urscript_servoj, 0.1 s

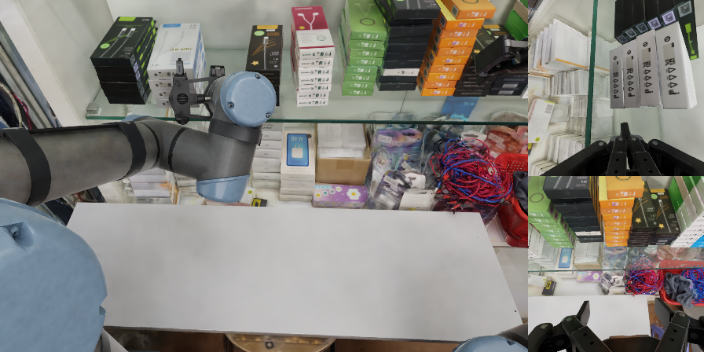R joints -71 -53 -111 -78 81 16, 377 -361 177, 49 0 -87, 0 -100 0, 88. L joints -110 -90 -125 -9 125 -105, 522 138 29, 75 34 -57, 61 1 79, 0. Camera -111 -7 518, 65 4 -76, 3 -100 -2
servoj([-1.2376, -0.9320, -1.9336, -1.3552, 1.4123, 0.2850]) # right
rq_move(0) # right
servoj([-1.9127, -1.5745, -2.1878, -0.1529, 2.1790, -1.8390]) # left
rq_move(254) # left

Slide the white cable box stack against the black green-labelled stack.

servoj([-1.8933, -1.6322, -2.1440, -0.1301, 2.1813, -1.8623]) # left
rq_move(255) # left
